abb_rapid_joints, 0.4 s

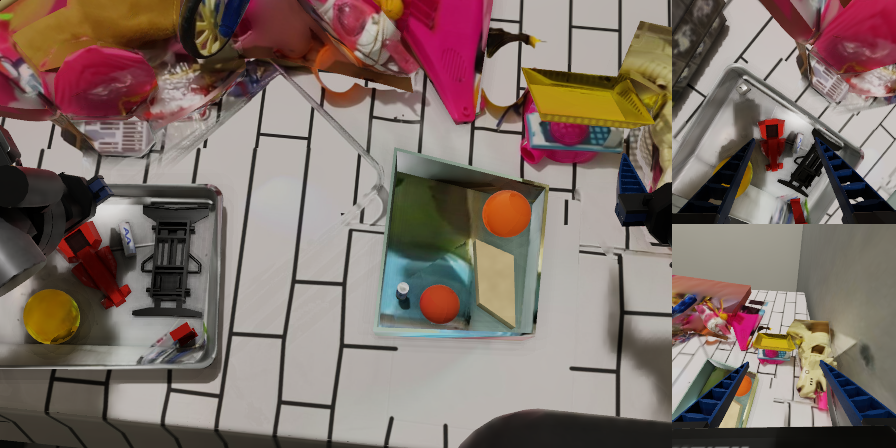R joints -5 -16 -4 -137 165 -78 93, 438 -230 236, 80 10 -59, 13 -99 1, 101. L joints -64 89 -97 -103 65 32 1, 360 421 85, 30 8 -95, 65 -75 14, 81. Camera 125 85 1005, 27 3 -96, 10 -100 0
T_ROB_R: MoveAbsJ [-4.9,-15.9,-4.4,-137.0,164.8,-77.7,92.9], vmax, fine, tool0;
T_ROB_R: g_MoveTo 101.0;
T_ROB_L: MoveAbsJ [-64.4,88.8,-97.3,-102.8,65.5,32.2,0.7], vmax, fine, tool0;
T_ROB_L: g_MoveTo 81.3;

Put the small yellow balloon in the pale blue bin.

T_ROB_L: MoveAbsJ [-73.6,96.3,-110.5,-110.9,68.2,32.2,13.3], vmax, fine, tool0;
T_ROB_L: g_MoveTo 82.0;
